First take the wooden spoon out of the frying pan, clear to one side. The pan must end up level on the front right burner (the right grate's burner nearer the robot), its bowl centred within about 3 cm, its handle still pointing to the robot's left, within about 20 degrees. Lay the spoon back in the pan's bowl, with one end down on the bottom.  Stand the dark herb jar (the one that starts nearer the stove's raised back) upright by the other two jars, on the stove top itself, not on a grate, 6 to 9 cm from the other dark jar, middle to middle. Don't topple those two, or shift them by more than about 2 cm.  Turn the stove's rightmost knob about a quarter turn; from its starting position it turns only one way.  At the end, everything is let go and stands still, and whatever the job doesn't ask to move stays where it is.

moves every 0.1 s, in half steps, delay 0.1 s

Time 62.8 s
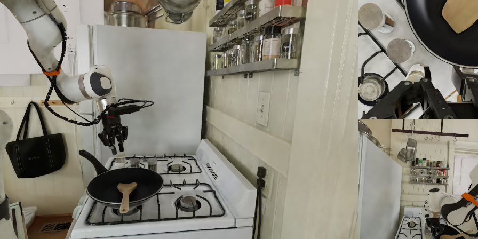C510 R438576456522597492448505415034e386446369

R436504461499470476500
R433506461501470476500
R433508461501468476500
R436508463501470478500
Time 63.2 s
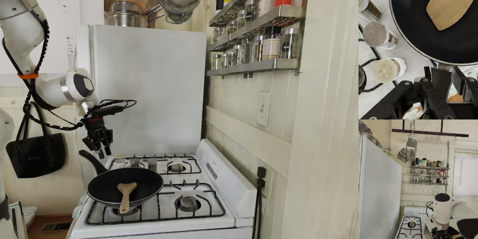C510 R427577448533594492461505408033e381446361

R436516463501468476500
R436522465501466476500
R440524468501468478500
R441534470501468478500
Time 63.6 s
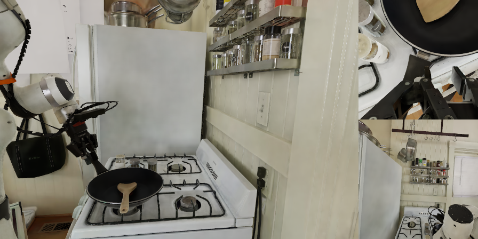C510 R418581440544590494476505403033e376446354

R443544472501466478500
R449546477501468480500
R451558477498466482500
R452568482496466483500
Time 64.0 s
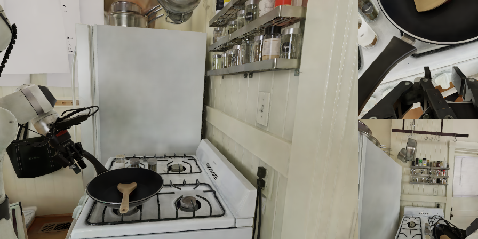C510 R411586434554584498489504401033e373447352

R453574486496468485500
R453588488495470489500
R455596490495474493500
R459600491495478495500
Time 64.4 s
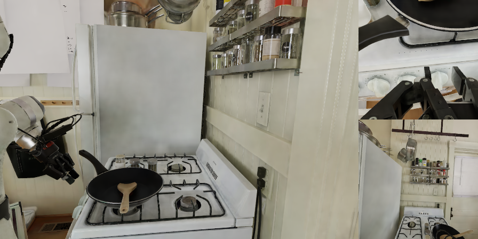C510 R406595428564576507507503400033e372446361

R464578497494486499500
R463572505496492503500
R464566511497496506500
R468562512499498506500
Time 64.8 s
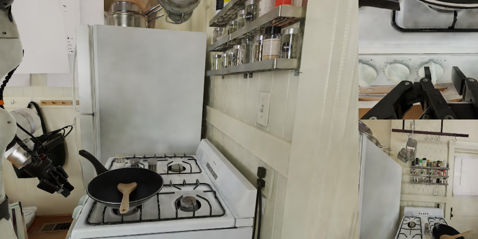C510 R404604424567574509514499401033e377447376

R468560510499498506500
R468554510501500508500
R470548512501498508500
R470544512501498508500
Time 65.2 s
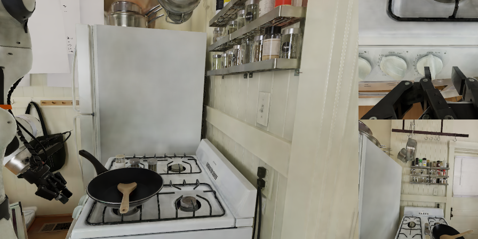C510 R403610423567573509514499401033e381450386

R472540512501498506500
R474540513501498506500
R472540512501498506500
R474534513501498508500
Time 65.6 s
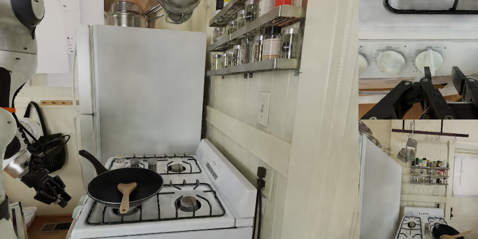C510 R402613422567573509514499401033e383452392

R474528515501498508500
R476522517501498506500
R480520517503498506500
R480518517503498506500
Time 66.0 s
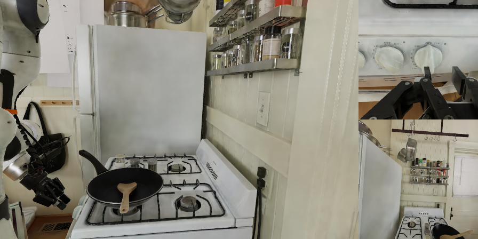C510 R401614422567574508514498401033e384453395

R480518515501498506500
R480516512501498506500
R485514508
R489508505
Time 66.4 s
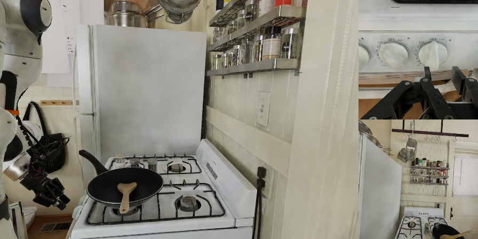C510 R400616423566575509515499401033e384454396

R494504501
hold
hold
R502496498
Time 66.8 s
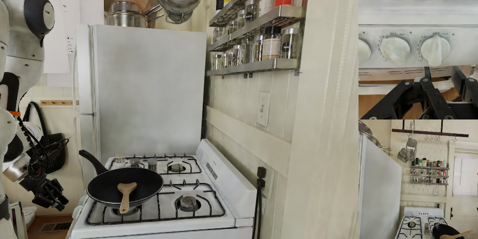C510 R398617424565576510515500401033e385455398

R504496499
R504496499
R502496498
R502496498
